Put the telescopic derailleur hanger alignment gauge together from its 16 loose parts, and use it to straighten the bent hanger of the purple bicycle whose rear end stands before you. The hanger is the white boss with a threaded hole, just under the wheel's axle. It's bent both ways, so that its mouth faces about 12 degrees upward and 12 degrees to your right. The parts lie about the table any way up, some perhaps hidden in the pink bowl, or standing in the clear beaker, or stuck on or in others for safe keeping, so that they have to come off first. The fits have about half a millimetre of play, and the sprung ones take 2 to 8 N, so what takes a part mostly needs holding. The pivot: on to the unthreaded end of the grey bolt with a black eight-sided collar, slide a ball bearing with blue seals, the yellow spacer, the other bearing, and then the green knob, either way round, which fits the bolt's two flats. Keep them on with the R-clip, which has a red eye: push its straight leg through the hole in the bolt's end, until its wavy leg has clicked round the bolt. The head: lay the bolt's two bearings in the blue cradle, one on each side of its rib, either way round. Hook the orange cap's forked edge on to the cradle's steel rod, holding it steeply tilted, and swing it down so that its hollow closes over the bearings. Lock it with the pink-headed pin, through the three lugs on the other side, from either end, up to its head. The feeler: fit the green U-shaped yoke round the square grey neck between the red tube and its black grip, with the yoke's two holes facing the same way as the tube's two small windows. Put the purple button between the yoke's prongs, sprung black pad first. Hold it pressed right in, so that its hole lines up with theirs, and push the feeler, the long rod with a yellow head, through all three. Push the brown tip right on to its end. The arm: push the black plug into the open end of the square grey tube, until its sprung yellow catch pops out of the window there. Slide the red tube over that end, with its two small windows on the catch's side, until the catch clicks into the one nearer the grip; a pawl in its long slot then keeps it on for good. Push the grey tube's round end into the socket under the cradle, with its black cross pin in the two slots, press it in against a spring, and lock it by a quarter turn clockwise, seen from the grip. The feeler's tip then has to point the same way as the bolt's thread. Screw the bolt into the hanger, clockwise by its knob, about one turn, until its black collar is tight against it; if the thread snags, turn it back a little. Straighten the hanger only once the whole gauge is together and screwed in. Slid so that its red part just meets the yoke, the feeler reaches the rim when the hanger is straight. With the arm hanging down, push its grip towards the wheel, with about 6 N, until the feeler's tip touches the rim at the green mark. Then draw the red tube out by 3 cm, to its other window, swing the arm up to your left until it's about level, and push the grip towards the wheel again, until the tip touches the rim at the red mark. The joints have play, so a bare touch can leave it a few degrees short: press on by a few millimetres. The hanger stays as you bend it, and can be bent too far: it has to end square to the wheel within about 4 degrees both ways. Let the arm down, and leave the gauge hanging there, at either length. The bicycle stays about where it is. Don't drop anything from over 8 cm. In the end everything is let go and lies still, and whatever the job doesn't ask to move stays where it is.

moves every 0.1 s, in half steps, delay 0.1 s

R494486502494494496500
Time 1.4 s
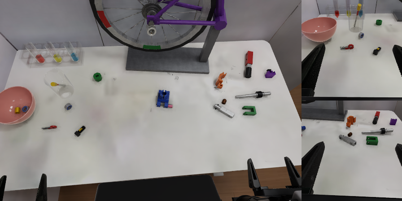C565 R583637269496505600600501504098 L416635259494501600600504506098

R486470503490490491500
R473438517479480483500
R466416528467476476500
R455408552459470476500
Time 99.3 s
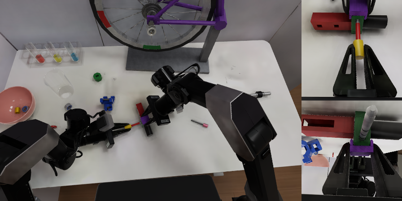C565 R495664307441578481534503406027 L481667302587539531534500406015

hold
hold
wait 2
R500502500500500500514
R500502500500500500514
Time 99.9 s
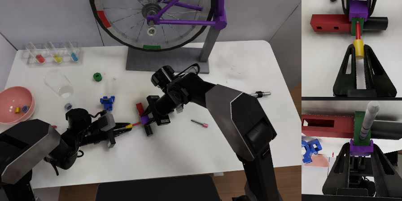C565 R495664307441578481534503406027 L482667302587539531534500406015

R500502500498500500511
R496486500
R496486500
R498488500
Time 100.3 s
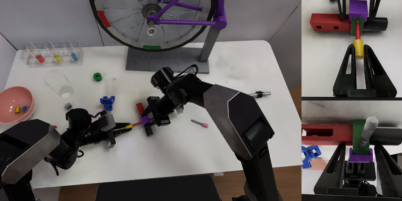C565 R495667307443579480534502406039 L482667302587539531534500406015

R498490500
R498492500
R498496502
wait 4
R506486504
R512474507
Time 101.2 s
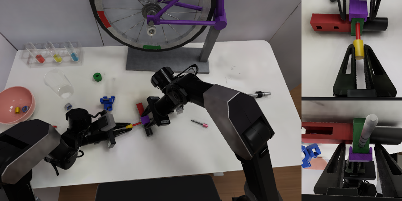C565 R495666306442579480534501406039 L482667302587539531534500406015

R527460515504498500500
R541450522506496500500
R573466530508488492500
R598488535513478485500
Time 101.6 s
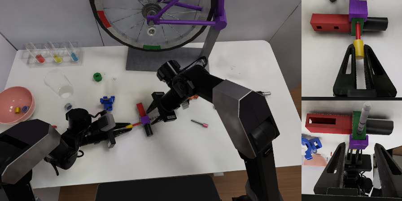C565 R502660308444580479539503408039 L482667302587539531534500406015

R622506542513476479507
R632514547513474479507
R638518547513472479506
R640518545513472479500
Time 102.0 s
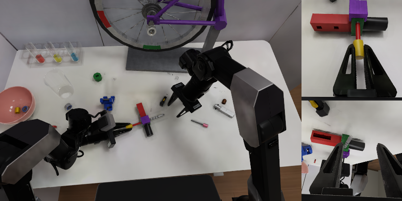C565 R524658315460589478560508421046 L482667302587539531534500406015

R638516543513474479500
R638516543515474479500
R638516543515472479500
R640514541515472479500
